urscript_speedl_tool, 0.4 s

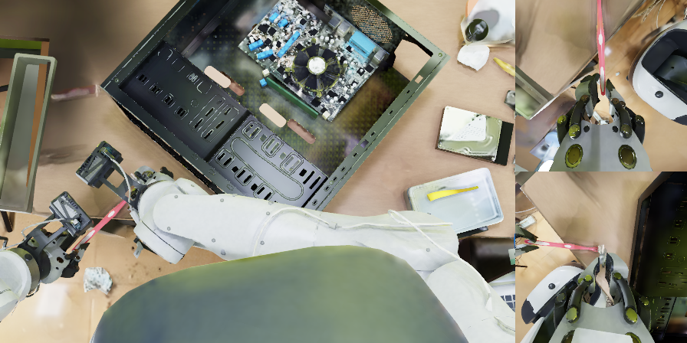R -199 1040 168, -37 86 34, 62 -5 78, 10. L -318 1085 68, 33 88 34, 70 2 -72, 9. Camera 1103, 0 98 18, 100 0 0

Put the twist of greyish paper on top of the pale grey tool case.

speedl(in_tool([0.002, 0.002, -0.005, 0.00, 0.00, 0.00]), a=5) # right
rq_move(250) # right
speedl(in_tool([0.000, 0.000, 0.000, 0.00, 0.00, 0.00]), a=5) # left
rq_move(255) # left
